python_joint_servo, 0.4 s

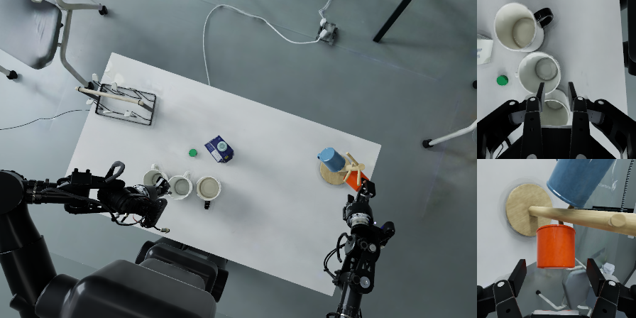R joints 46 -56 30 61 0 -2 -31, 496 -493 152, 64 -6 -76, 76 -10 64, 79. L joints -96 36 17 -112 122 -42 -26, 264 103 154, 4 -25 -97, -97 20 -10, 35. Camera 397 -110 1208, 6 2 -100, 32 -95 0
right.servo_j([0.801, -0.972, 0.531, 1.056, 0.007, -0.034, -0.539])
right.gripper.move(0.079)
left.servo_j([-1.677, 0.624, 0.293, -1.958, 2.138, -0.734, -0.454])
left.gripper.move(0.035)

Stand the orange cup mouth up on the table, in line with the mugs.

right.servo_j([0.845, -0.830, 0.506, 0.829, -0.036, 0.055, -0.516])
left.servo_j([-1.535, 0.668, 0.179, -1.715, 1.842, -0.636, -0.503])
left.gripper.move(0.087)
